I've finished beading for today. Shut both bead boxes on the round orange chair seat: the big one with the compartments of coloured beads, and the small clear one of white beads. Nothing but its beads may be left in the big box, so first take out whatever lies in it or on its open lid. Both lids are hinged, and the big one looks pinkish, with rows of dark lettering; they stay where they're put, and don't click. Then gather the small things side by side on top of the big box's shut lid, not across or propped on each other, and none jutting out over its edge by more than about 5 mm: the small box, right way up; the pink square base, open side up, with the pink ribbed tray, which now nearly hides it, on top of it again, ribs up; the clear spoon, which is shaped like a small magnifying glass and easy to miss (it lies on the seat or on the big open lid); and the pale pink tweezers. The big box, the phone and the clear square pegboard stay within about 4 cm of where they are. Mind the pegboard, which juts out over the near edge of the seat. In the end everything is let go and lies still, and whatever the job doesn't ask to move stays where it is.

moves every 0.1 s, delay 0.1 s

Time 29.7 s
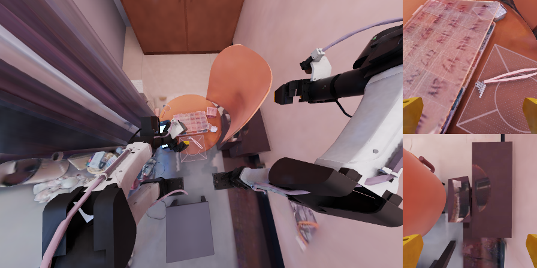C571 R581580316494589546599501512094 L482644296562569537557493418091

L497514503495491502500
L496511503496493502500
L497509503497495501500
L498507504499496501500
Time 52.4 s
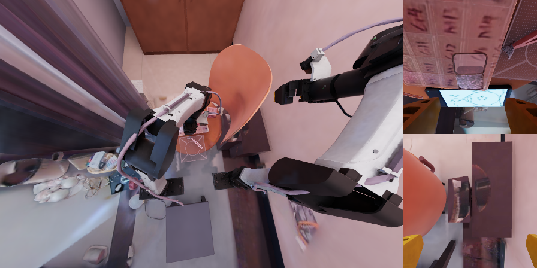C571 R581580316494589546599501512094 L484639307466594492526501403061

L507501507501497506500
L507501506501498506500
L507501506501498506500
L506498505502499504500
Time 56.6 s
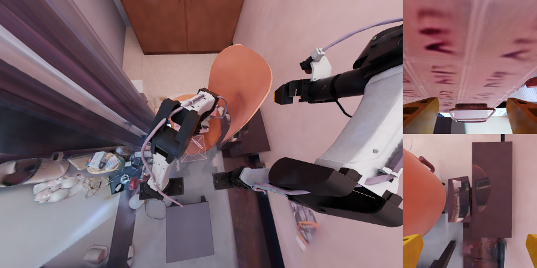C571 R581580316494589546599501512094 L486650308454587484528497404061

L500500500500500500500
L500500500
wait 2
L501501501500500500495
L500501501500500500495
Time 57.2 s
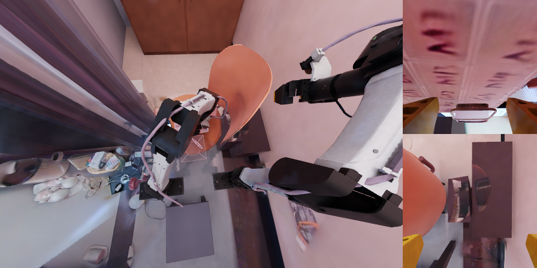C571 R581580316494589546599501512094 L486650308454587484528497404060

L500501500500500500492
L500501499500500500492
L500501499500500500492
L500501499500500500492
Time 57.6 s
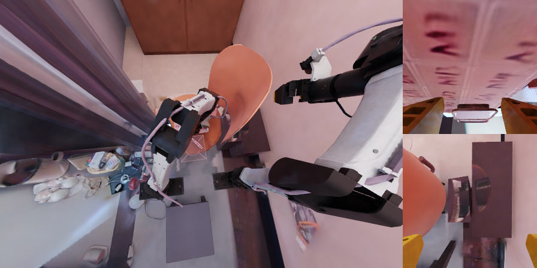C571 R581580316494589546599501512094 L486650309453587484528498404049

L500501499500500500492
L500501499500500500492
L500501499500500500492
L500501499500500500492
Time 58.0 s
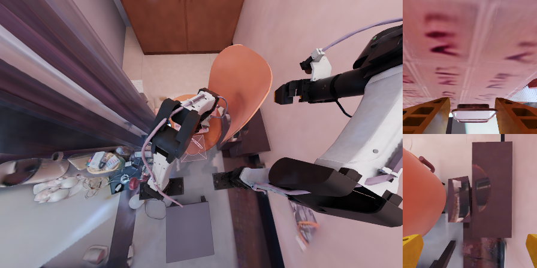C571 R581580316494589546599501512094 L486650309453587484528498404037

L500501499500500500492
L500501499500500500492
L499501499500500500492
L499500499500500500495
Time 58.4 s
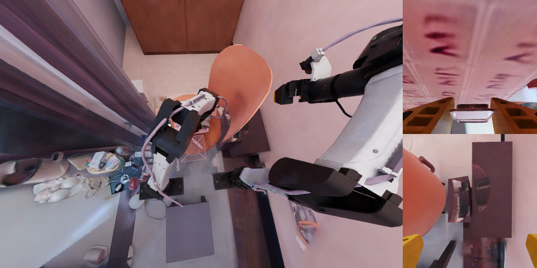C571 R581580316494589546599501512094 L486650309453587485528498404032

L499500499499500500495
L499499499502500492506
L501498500505500484500
L501496498506500477500
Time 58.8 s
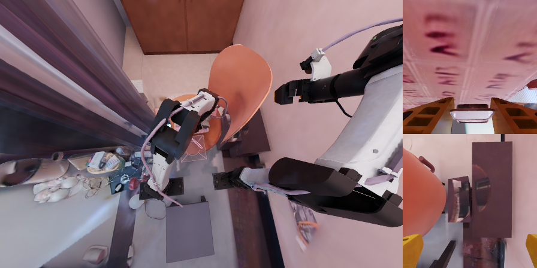C571 R581580316494589546599501512094 L486650309457589489527501404032

L502494498505500474500
L502493497504500472500
L502493496503501472500
L502492496503502472500
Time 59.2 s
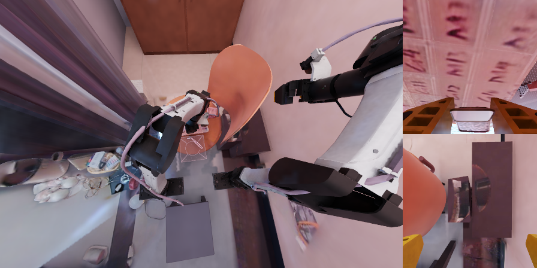C571 R581580316494589546599501512094 L486649309481598497529503404032

L503492495504503472500
L503492494504504471500
L503491494504504471500
L503491493504504471500
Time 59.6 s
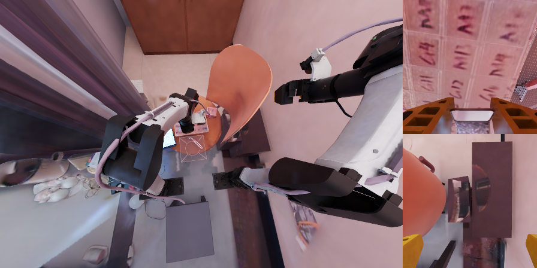C571 R581580316494589546599501512094 L486648310508600505530502405032

L504491493505504471500
L504491492506504471500
L504491492506504471500
L504491492506504471500
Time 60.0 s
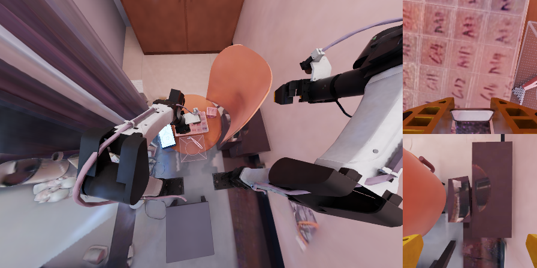C571 R581580316494589546599501512094 L485647310534593513530502405032

L504491492506505471500
L503491492506505470500
L503491492507505470500
L503492491508504471500
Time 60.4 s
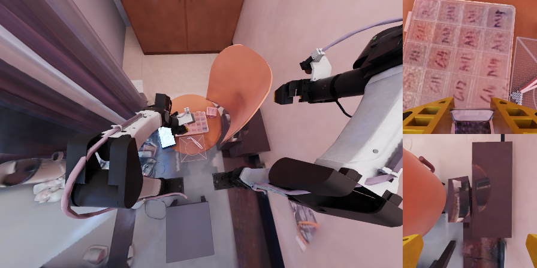C571 R581580316494589546599501512094 L485645310559579519530500405032

L503492491508504471500
L503492492507504471500
L503492492507504470500
L502493492507503470500
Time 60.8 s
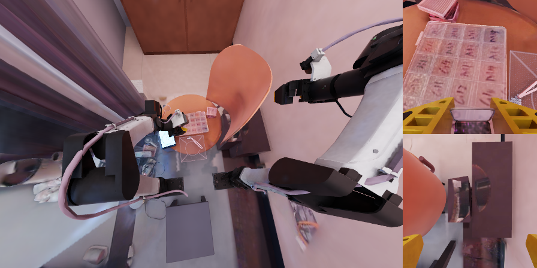C571 R581580316494589546599501512094 L484644310577559524529501404032

L501493491507503470500
L500494491507503470500
L500494490508502470500
L500495491505502479500
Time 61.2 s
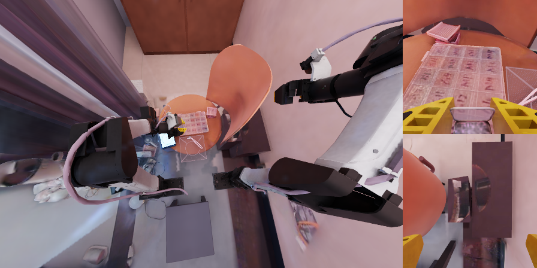C571 R581580316494589546599501512094 L484643310591532527528502404032

L500495491501501487500
L500496494501500493522
L499497495501500495522
L499496496500500495513
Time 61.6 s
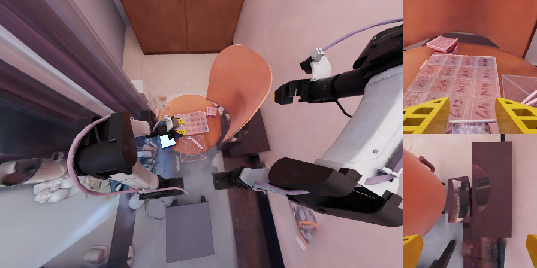C571 R581580316494589546599501512094 L484644308593525526527501404052

L499494497500500495500
L498493499501500496500
L498493499501500496500
L498476500502500498500
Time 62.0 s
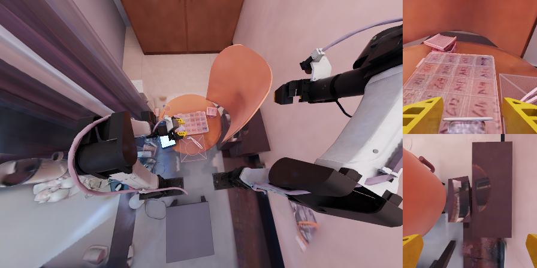C571 R581580316494589546599501512094 L485644307593525526527498404053

L498459501502500500500
L498460506505500508495
L499469512508501516495
L500484509503500520492
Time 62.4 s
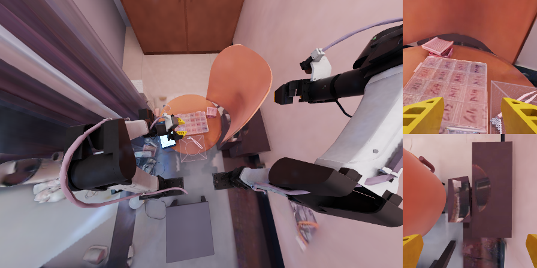C571 R581580316494589546599501512094 L485636307592531525527496404049

L501492506498500522492
L500492507497499523492
L499491509498499524492
L499491509499499524492
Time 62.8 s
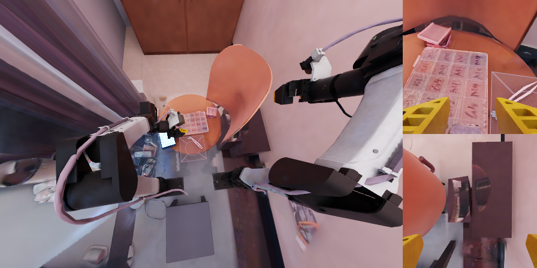C571 R581580316494589546599501512094 L486637306582554520526495404037

L498491509498499524492
L498491508498499524492
L497491509499499524492
L496495509501498520492
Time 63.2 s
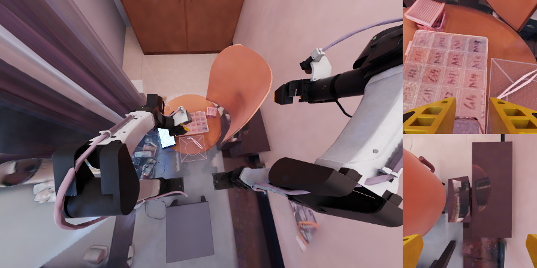C571 R581580316494589546599501512094 L487637306566574513525494403026

L494500509502498515492
L491505506502498509492
L490507505503499504492
L488509502503499501495
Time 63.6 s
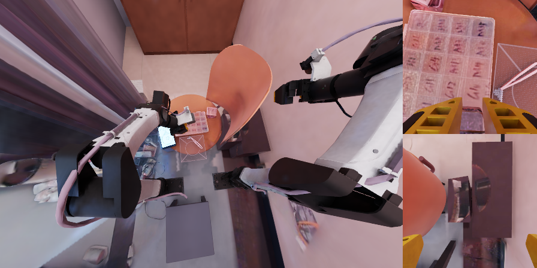C571 R581580316494589546599501512094 L485640308555583514527499404014

L486513496
L488510495
L490509497
L492509498501502498500
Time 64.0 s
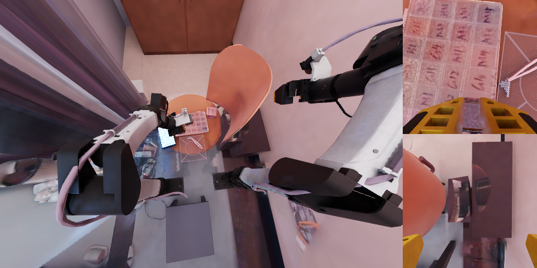C571 R581580316494589546599501512094 L482643307553583515528499404013

L492510497
L495507497501502498500
L497505498502502497500
L497505498502501497500
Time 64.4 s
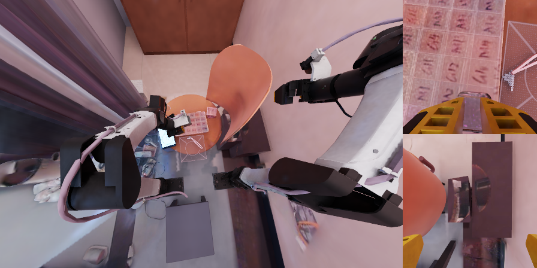C571 R581580316494589546599501512094 L480646307553584514528499404013

L496506497501501497500
L496507497500501497500
L495509496
L495509496
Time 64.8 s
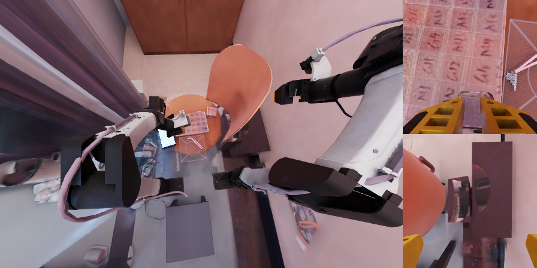C571 R581580316494589546599501512094 L480647307555582515527500404013

L495509495
L495509495
L495509495
L495509495
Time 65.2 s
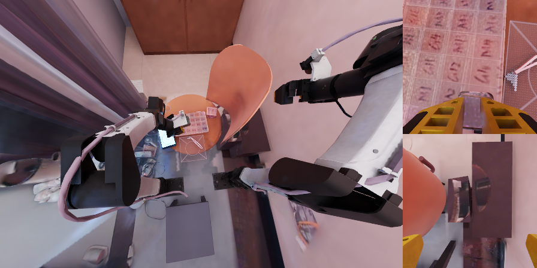C571 R581580316494589546599501512094 L480647307556581516527500404013

L495509495
L495509495
L495509495
L495495496503500501500
L495481496507500501500
L495468496511500501500
L496456499514500501500
L497465500501485495500
L498480500485469489500
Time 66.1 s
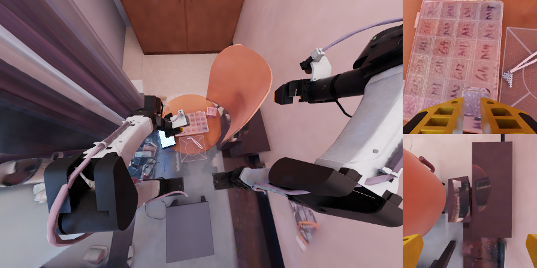C571 R581580316494589546599501512094 L479637306554581525529510405013

L498492499472456483500
L498493499467448481500
L498493500465445480500
L498493500463443479500
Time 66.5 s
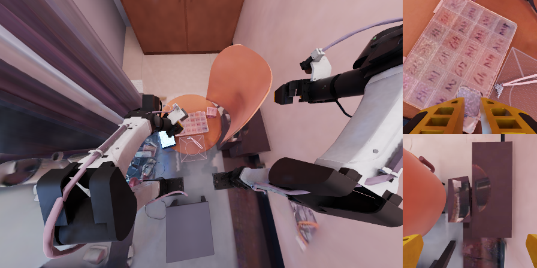C571 R581580316494589546599501512094 L479637306554581525567478429013

L498493500463443478500
L498493500463443478500
L498493500463442478500
L499493500463442478500
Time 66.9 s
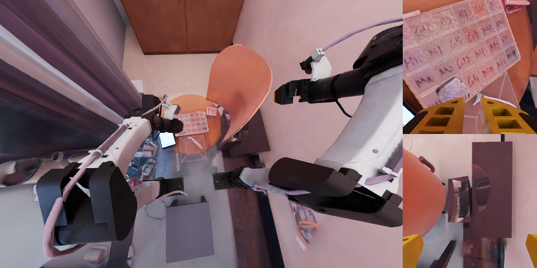C571 R581580316494589546599501512094 L479637306553581526584448487013

L499493500463442478500
L499493500463442478500
L508494493473456492505
L516494485482471505505
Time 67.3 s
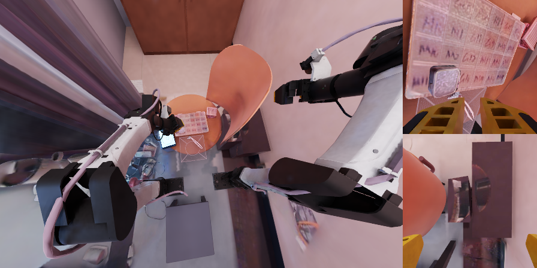C571 R581580316494589546599501512094 L480637306552581526565443550014

L522494479489483516509
L519495479492487521506
L515497482494487524509
L514494486496488525506
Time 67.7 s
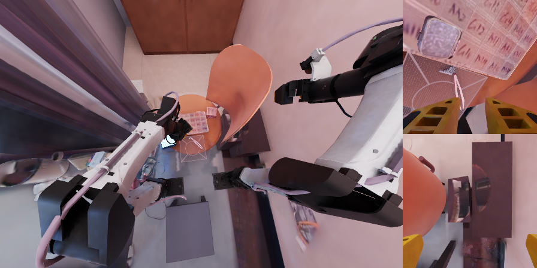C571 R581580316494589546599501512094 L491638295534593515570465563025

L515489492500488526509
L515490494500488526507
L513500495500489524508
L511507497501489522505
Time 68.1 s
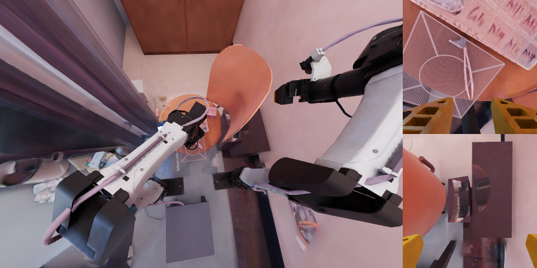C571 R581580316494589546599501512094 L499637289507599511574488566036

L505513501503491515500
L500515505504493508500
L496513507504494503500
L495514503502497502500
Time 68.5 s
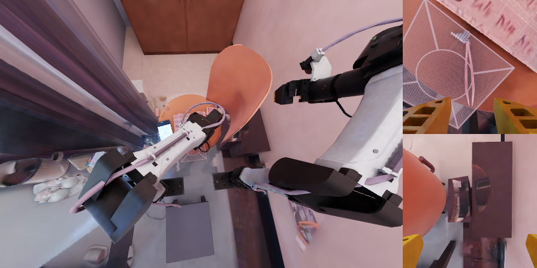C571 R581580316494589546599501512094 L501642289495599513570494571038

L494515498500498503500
L495513498
L496511499
L496510499
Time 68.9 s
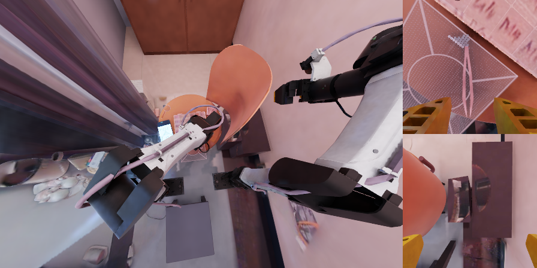C571 R581580316494589546599501512094 L501646289494599513569495572038

L496510499
L496510498
L496507498
L496504498
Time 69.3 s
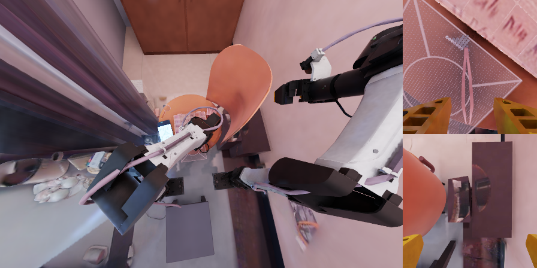C571 R581580316494589546599501512094 L501649289494599513569495572038

L496502499
L496502500
L497502500
L498501500
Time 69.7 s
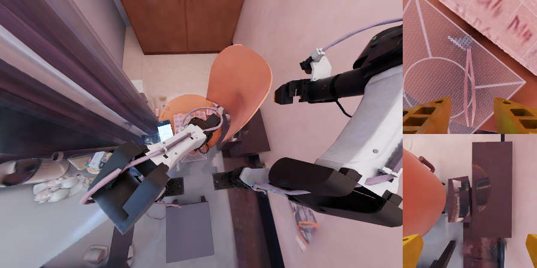C571 R581580316494589546599501512094 L500649289493599513569496572038

L497501499
L497501499
L498501499
L498501500
L498501500
L498501500
L498501500
L498501500
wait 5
L500502499
L501505498499500501500
L502506498
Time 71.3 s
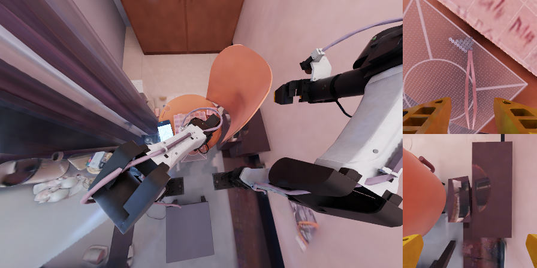C571 R581580316494589546599501512094 L500650289492599512569496572038

L502507498498500501500
L502507499
L502506500499500500500
L501506499498500501500
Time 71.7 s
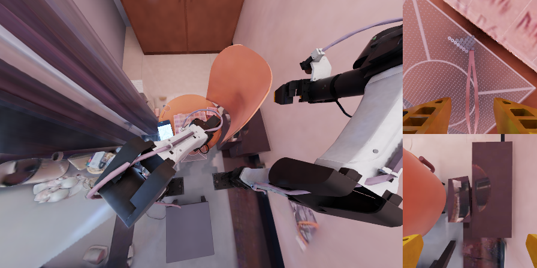C571 R581580316494589546599501512094 L500653288491599511570498572038

L501507499
L502506500
L502506500499500500500
L502507499
